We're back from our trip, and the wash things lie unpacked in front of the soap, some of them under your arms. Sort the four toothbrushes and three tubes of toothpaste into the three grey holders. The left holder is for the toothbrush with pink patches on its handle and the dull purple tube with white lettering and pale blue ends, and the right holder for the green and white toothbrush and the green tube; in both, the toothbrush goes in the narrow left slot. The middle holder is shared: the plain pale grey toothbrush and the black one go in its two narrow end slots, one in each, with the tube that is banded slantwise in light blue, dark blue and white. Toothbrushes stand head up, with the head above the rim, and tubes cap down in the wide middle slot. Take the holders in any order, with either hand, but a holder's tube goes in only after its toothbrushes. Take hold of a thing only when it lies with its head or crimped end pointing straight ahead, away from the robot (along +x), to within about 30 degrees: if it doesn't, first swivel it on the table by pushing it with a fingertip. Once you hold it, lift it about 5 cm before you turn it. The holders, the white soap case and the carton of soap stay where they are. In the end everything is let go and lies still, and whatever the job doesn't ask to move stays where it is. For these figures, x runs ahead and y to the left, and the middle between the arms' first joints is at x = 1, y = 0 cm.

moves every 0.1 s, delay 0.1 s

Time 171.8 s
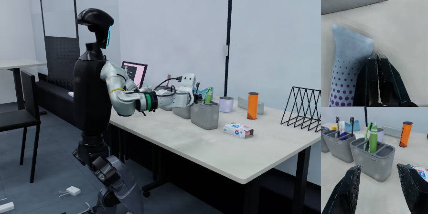C515 R534568541545515588589501454045e471560485 L484612647558580517530498405000e419568625

L499498521501487500500
L499499514501491500500
L500498507501496500500
L502498502
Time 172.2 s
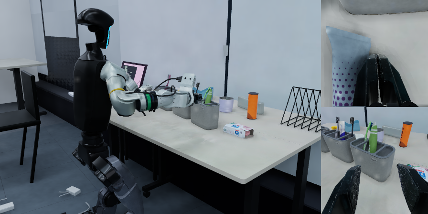C515 R534568541545515588589501454045e471560485 L483612653555580525543499410000e421568625

L506491493
L510483487
L511468491498501503500
L510456501496500506500
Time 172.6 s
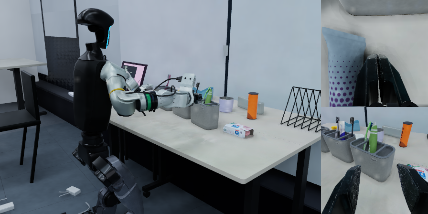C515 R534568541545515588589501454045e471560485 L485607651553581525544499410000e424565625

L501463512493498512514
L491478518491497518509
L482494515491497519523
L474505512493496519517
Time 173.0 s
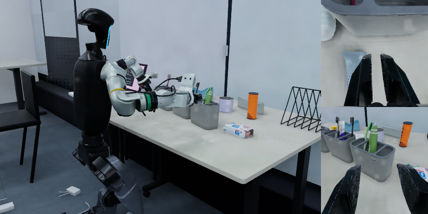C515 R534568541545515588589501454045e471560485 L486594656541589517546496411016e433554628

L474510506495497515529
L479507504497498511521
L485505502498499508511
L491500503501500505500
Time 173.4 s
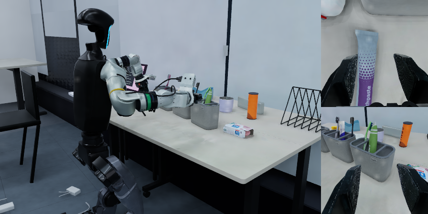C515 R534568541545515588589501454045e471560485 L479598656529595512549496413044e436549628

L493499503502500504519
L495498502501501504519
L493499502500500504511
L491500503501500505500
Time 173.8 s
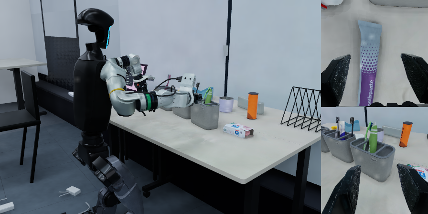C515 R534568541545515588589501454045e471560485 L476598657523597510551497414063e437548628

L493501502500500504500
L494499503501500503500
L497498504502500502500
L501496502
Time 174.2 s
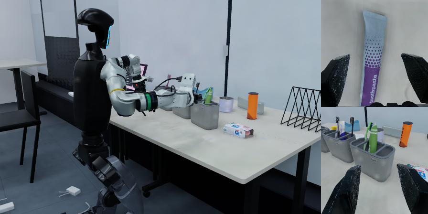C515 R534568541545515588589501454045e471560485 L474599657521597509551497414063e437547628

L501497502
L501497502
L502497502e500493500
L501497502e500494500
L502499500
hold
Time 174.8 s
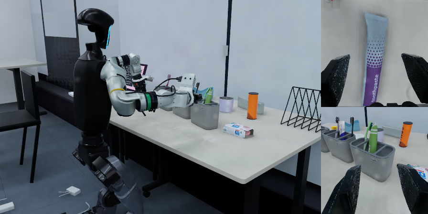C515 R534568541545515588589501454045e471560485 L474599657520597510550499414063e437546628

hold
hold
hold
hold
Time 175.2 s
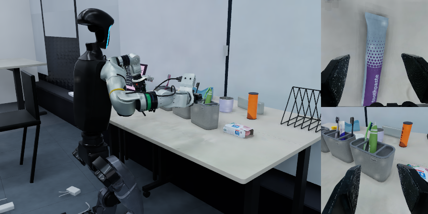C515 R534568541545515588589501454045e471560485 L474599657520597511551499414063e437546628

hold
hold
hold
L502501502502502497500
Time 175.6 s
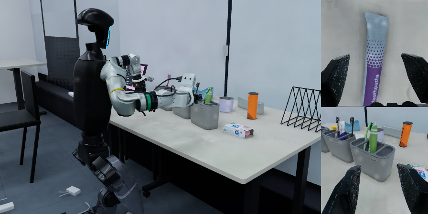C515 R534568541545515588589501454045e471560485 L474599657520597510551499414063e436547628

L505503503504505493500
L509507503506508488500
L514508503507510485500
L514515503506508487500
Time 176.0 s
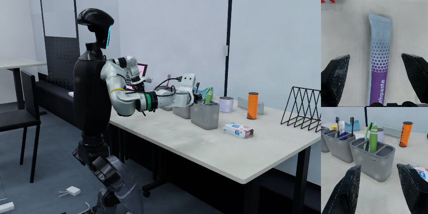C515 R534568541545515588589501454045e471560485 L474603659529595514545500411063e431551629

L514521502504506489500
L509523501502503493500
L506521500501502496500
L502512502
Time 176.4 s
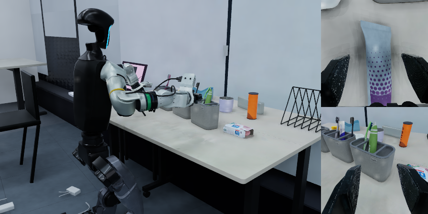C515 R534568541545515588589501454045e471560485 L477610659539591515540498409063e427556629

L500506501
L500502500500500500460
L500502499500501500460
L500502499500500501460
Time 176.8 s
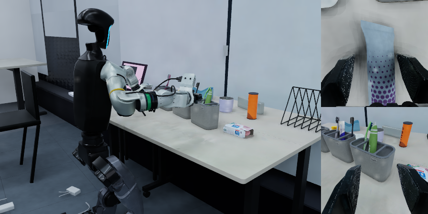C515 R534568541545515588589501454045e471560485 L477611660539591516540498409042e428557629

L500502499500500501467
L499502499500500501467
L499501499500500500467
L499487499
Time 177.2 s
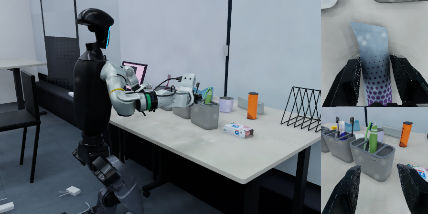C515 R534568541545515588589501454045e471560485 L477611660539591516540498408033e428556629

L499473499
L500462499
L503458499499500499473
L502472498499500499474
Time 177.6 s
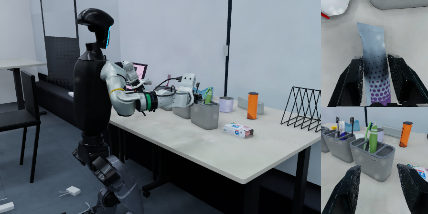C515 R534568541545515588589501454045e471560485 L477603660538591517540500408027e427553630

L500487499499500499474
L500496499
L501496501
L501496501
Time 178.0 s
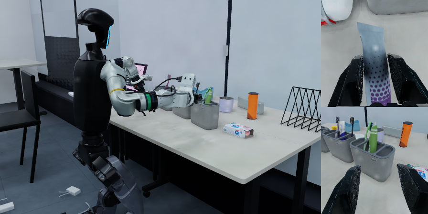C515 R534568541545515588589501454045e471560485 L477599660538591516540500408027e427551630

L501496501
L501497501
L502497500
L501498500
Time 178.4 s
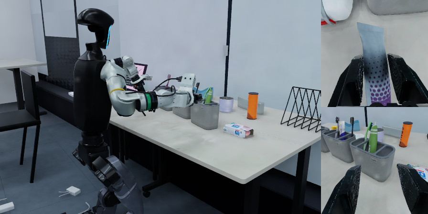C515 R534568541545515588589501454045e471560485 L477598660539591516540499408027e427550630

L501498500
hold
hold
hold
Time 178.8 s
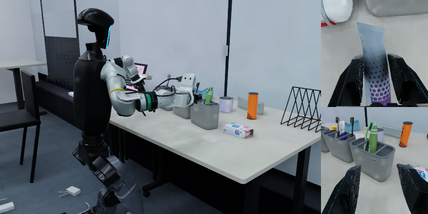C515 R534568541545515588589501454045e471560485 L477598660539591516540499408027e426551630

hold
L501491499503500495490
L503483497506500489490
L505474494509502483490
L511467492510503478490
L513461492511502476490
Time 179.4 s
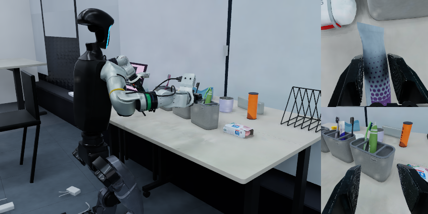C515 R534568541545515588589501454045e471560485 L476592659551583523540501408027e417553631

L514459491511502475490
L512459492511502475490
L511459494512502475490
L511457495512501475490
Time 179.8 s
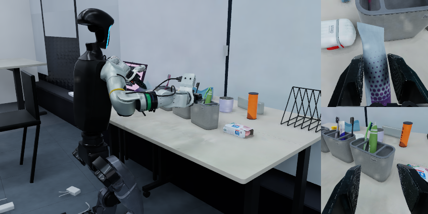C515 R534568541545515588589501454045e471560485 L479583656569566530538502408027e408555629

L509457495512501475490
L507458496513500476490
L506457497513500476490
L506459497513500477490
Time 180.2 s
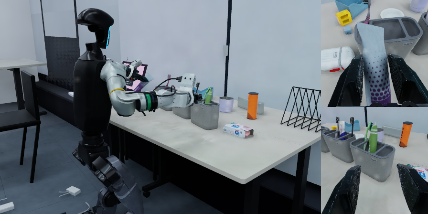C515 R534568541545515588589501454045e471560485 L482570654585538536538503408027e402558627

L504464497511500479490
L502477499508500487490
L500487501504500493490
L499495502502499497490
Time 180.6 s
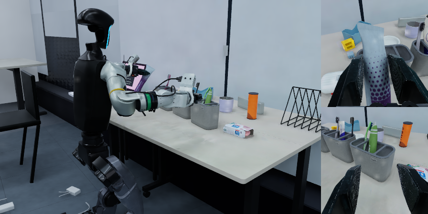C515 R534568541545515588589501454045e471560485 L483562653590520539538505408027e400561625

L499497501
L498499501
L498499501
hold
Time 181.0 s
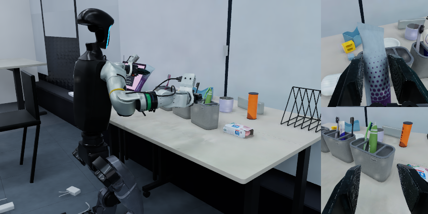C515 R534568541545515588589501454045e471560485 L483562653590519539539505408027e400561625

hold
hold
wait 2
L512486502502500496490
L523471504505500492490
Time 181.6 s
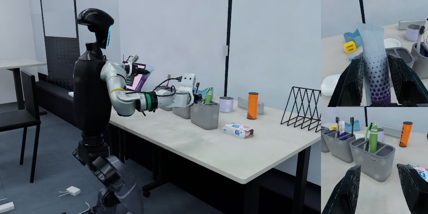C515 R534568541545515588589501454045e471560485 L484559653591515539539505408027e402561625

L533462507507500489490
L535465509507500490490
L541469510509500488490
L545473510510499487490
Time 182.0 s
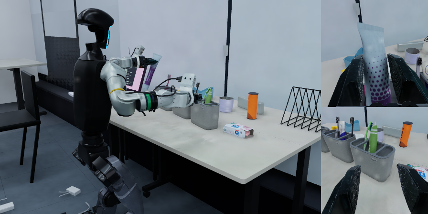C515 R534568541545515588589501454045e471560485 L498543655592495539539507408027e415562627

L544484510510499488490
L540491510509499489490
L530503508507499493490
L522508505505499497490
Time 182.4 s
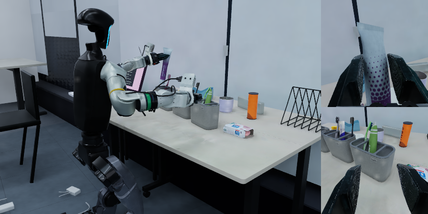C515 R534568541545515588589501454045e471560485 L512539658590478539541508409027e429563626

L512517502504500500490
L507522498
L503525496
L503526495
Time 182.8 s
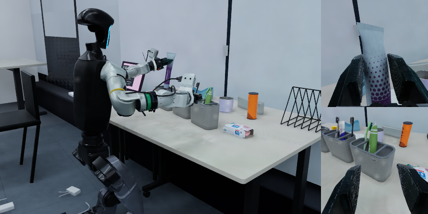C515 R534568541545515588589501454045e471560485 L514548660589478540542510410027e433566623

L503528495501502500490
L503530495
L503532495501501501490
L502533494
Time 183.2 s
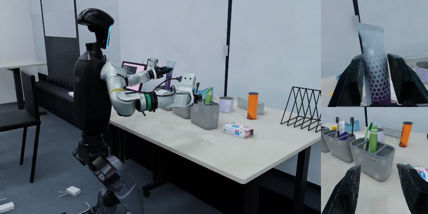C515 R534568541545515588589501454045e471560485 L514560660589479540543509410027e434570620

L502527494
L502522494
L503511495
L504502495
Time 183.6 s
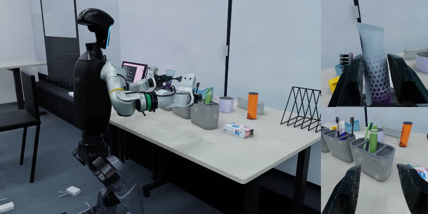C515 R534568541545515588589501454045e471560485 L513571660589480541543509410027e436572617

L505494495502502500515
L506493494501503500515
L506494494501503500512
L505498495
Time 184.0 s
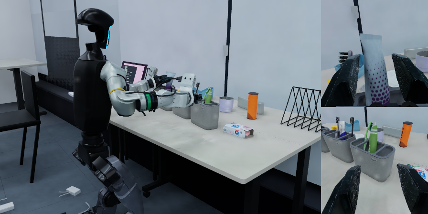C515 R534568541545515588589501454045e471560485 L513569659589478540543510410040e436572617

L503499496
L502500497
hold
L491498496
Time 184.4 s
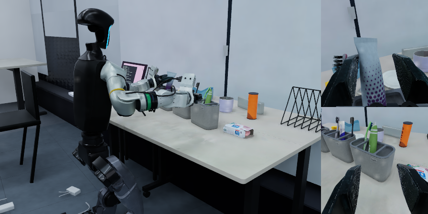C515 R534568541545515588589501454045e471560485 L514569658590479538541511410040e436572617

L483496493
L482493489
L492492490
L493493493
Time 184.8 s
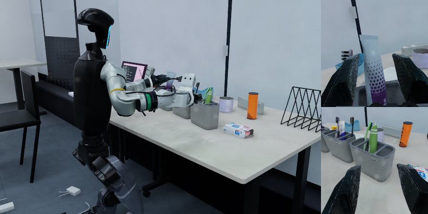C515 R534568541545515588589501454045e471560485 L509568656590479538541512409040e428575618

L491496496
L489498497
L491497496
L491497498
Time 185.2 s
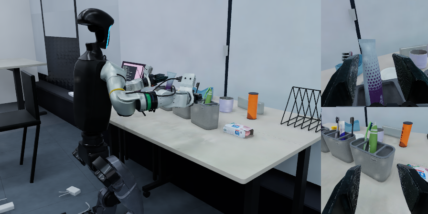C515 R534568541545515588589501454045e471560485 L506567654590479538540512409040e424575619

L491497498
L491497499e491505497
L492497500e493505497
L495497501
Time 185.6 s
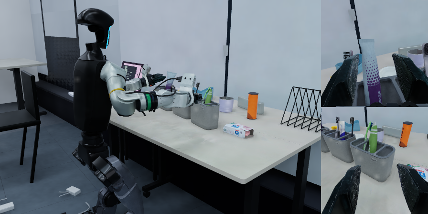C515 R534568541545515588589501454045e471560485 L504566653590479538540510409040e421576619

L497498501
L497499502
L498500502
L498500502
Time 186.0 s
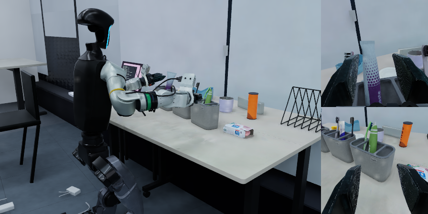C515 R534568541545515588589501454045e471560485 L504566653590479537540510409040e421576618

L498501503
L498501502
hold
hold
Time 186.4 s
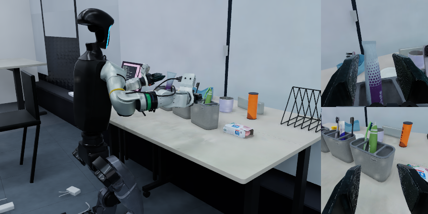C515 R534568541545515588589501454045e471560485 L503566653590479538541511409040e420576618

hold
hold
L486498498498503503500
L471496496496506506500
L472493494495507506500
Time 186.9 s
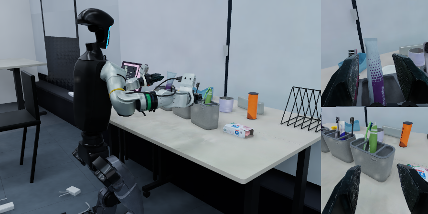C515 R534568541545515588589501454045e471560485 L498567654592484537539512409040e415575619

L472489492494507505500
L468490493493508506500
L463491494493508507500
L463491494493508506500
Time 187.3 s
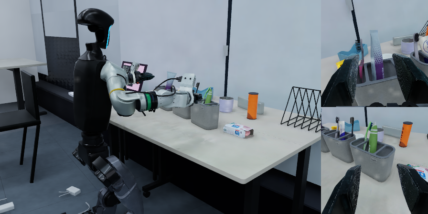C515 R534568541545515588589501454045e471560485 L486565652595496529530509405040e400569620

L462492496493508506500
L463492498494507505500
L463494501495506504500
L465496504496505503500
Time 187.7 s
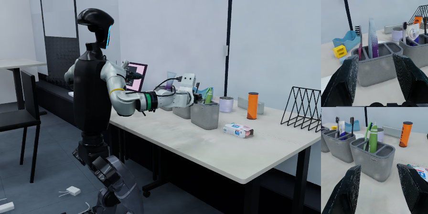C515 R534568541545515588589501454045e471560485 L472567650597508521521503402040e388560618

L468497506497505502500
L476496507498503501500
L480498507499502501500
L483500506
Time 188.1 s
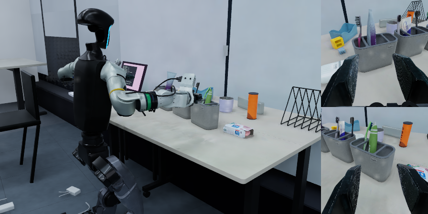C515 R534568541545515588589501454045e471560485 L462567651598512515515500401040e383556615

L485501506499500501500
L487501506499500501500
L488502506
L489502506499500501500
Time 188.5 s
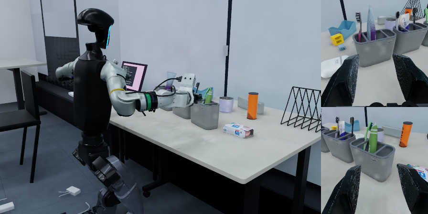C515 R534568541545515588589501454045e471560485 L458568652598514513513500401040e381556614

L489502506
L489502506499499501500
L490501505
L493501504
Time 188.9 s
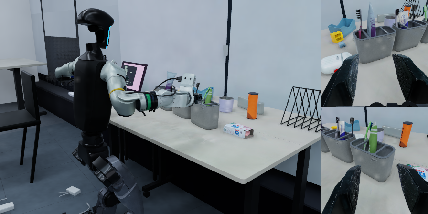C515 R534568541545515588589501454045e471560485 L456569652598515511512499401040e381555613

L495499504
L496499504
L497499504
L497500504
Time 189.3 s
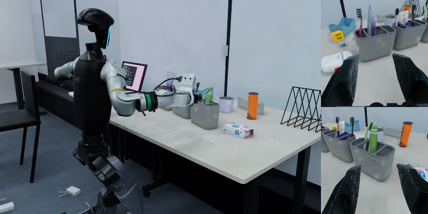C515 R534568541545515588589501454045e471560485 L455569652598515511512499401040e380555613

L497500504
L497499503
L499499502
hold
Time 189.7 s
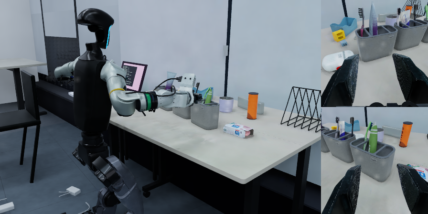C515 R534568541545515588589501454045e471560485 L454569653598515513513499401040e380555613

hold
hold
hold
hold
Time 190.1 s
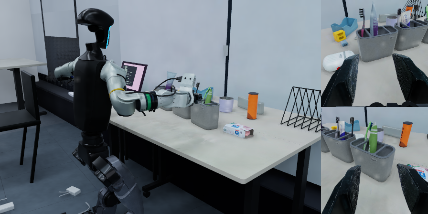C515 R534568541545515588589501454045e471560485 L454569653598515513513499401040e380555613

hold
hold
hold
hold
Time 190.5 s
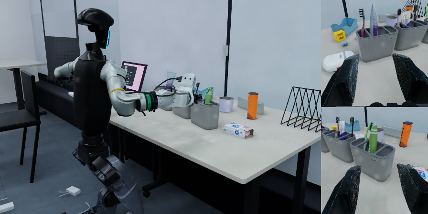C515 R534568541545515588589501454045e471560485 L454569653598515513513499401040e380555613

hold
hold
hold
hold
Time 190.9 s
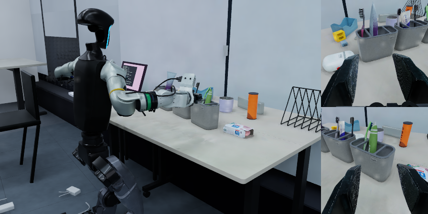C515 R534568541545515588589501454045e471560485 L454569653598515513513499401040e380555613

done
